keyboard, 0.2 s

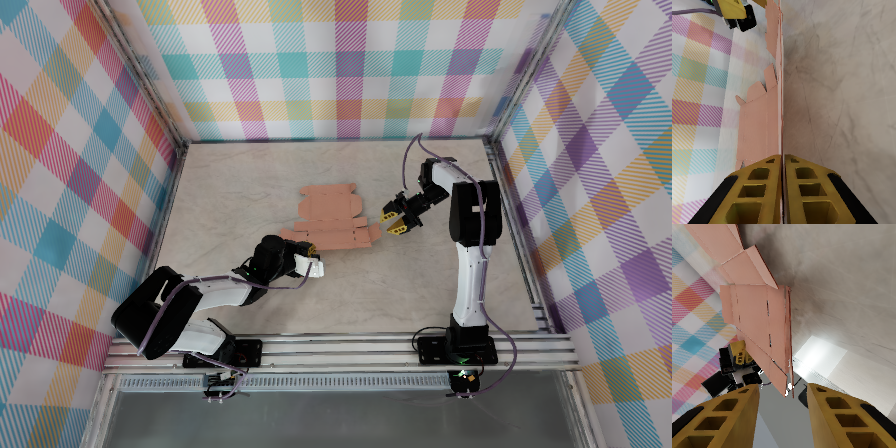R 138 879 508, -81 48 -33, 59 68 -45, 33. L -80 881 430, 62 49 61, 4 76 -65, 1. Camera 963, -1 86 50, 100 1 0

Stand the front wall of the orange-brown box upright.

L> x1
